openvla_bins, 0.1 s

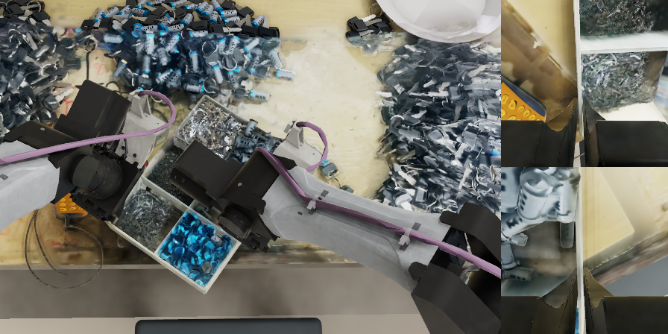R -1 87 856, 11 4 99, 82 56 -12, 5. L -198 61 864, 19 19 96, 82 51 -26, 5. Camera 862, 4 -37 -93

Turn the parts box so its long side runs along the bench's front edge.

128 125 126 131 126 125 0 129 128 125 129 128 122 0
